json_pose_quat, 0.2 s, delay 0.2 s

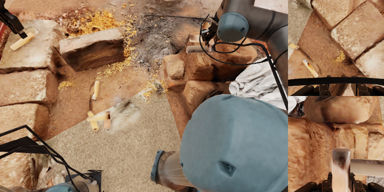R 584 -397 387, 26 -19 -95, 7 98 -18, 33. L 624 446 431, 0 0 -100, 62 79 0, 42. Camera 83 2 841, 45 -9 -89, -10 -99 5
{"right": {"position": [0.584, -0.397, 0.387], "rotation": [0.134, 0.024, 0.986, -0.094], "gripper": 0.033}, "left": {"position": [0.624, 0.446, 0.431], "rotation": [0.000, -0.325, -0.946, 0.000], "gripper": 0.042}}

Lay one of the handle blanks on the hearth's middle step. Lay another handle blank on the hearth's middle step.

{"right": {"position": [0.584, -0.397, 0.383], "gripper": 0.000}}
